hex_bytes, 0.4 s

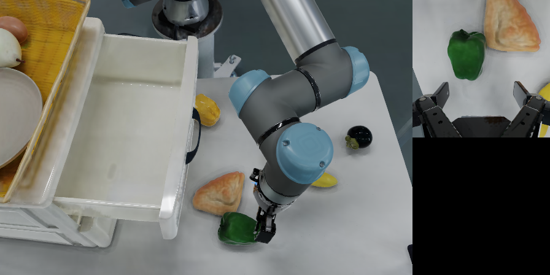R 98 760 226, -9 100 1, 19 1 98, 88. Camera 868, -2 88 47, 100 2 0

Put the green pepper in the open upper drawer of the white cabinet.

8247D785B7FE80C7EF000
